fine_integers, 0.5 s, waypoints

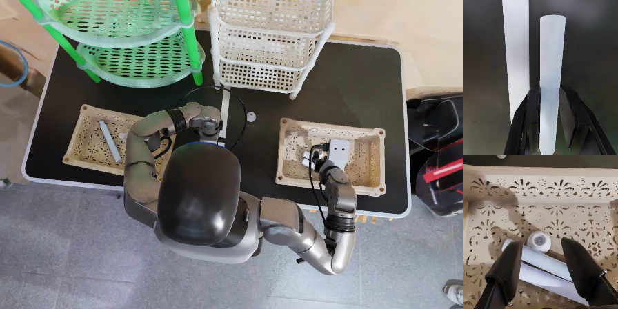R 209 -298 96, 70 1 -71, 0 -100 -2, 40. L 216 45 23, -22 1 -97, -1 100 1, 16. Camera -27 -35 920, 24 1 -97, 10 -99 2
20925,-29755,9596,-28902,94,-11897,4016,21625,4465,2278,117,-29149,-96,1599

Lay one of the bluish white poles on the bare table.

21960,-30052,6996,-29007,36,-11950,4018,21665,4067,1478,-236,-29278,-87,0
